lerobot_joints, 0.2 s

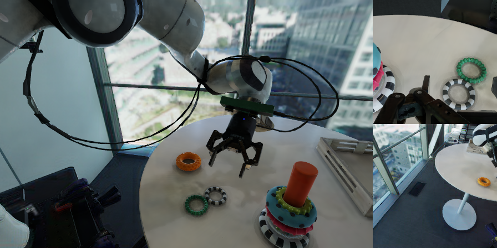R joints -6 55 -5 -68 -22 75 -26, 515 -201 87, -77 -29 -58, -35 94 0, 81. Camera 203 -437 432, 54 70 -47, 79 -61 0
{"j1.pos": -5.8, "j2.pos": 55.2, "j3.pos": -4.7, "j4.pos": -68.4, "j5.pos": -21.6, "j6.pos": 74.9, "j7.pos": -26.1, "grip.pos": 92}

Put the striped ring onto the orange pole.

{"j1.pos": -6.4, "j2.pos": 58.5, "j3.pos": -4.5, "j4.pos": -64.6, "j5.pos": -18.8, "j6.pos": 73.8, "j7.pos": -23.5, "grip.pos": 91}
